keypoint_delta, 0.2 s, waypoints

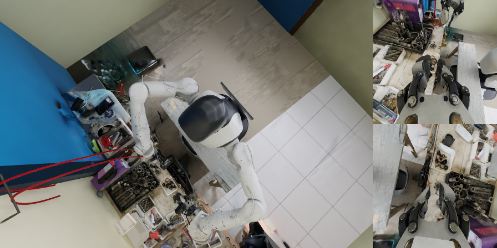R -177 1301 -75, 34 75 -56, -61 -28 -74, 22. L -55 1278 -254, -71 37 60, 61 -10 78, 15. Camera 1453, 0 99 17, 100 0 0

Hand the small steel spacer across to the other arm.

R497505521474516511486514514 L515496486484515473505512494
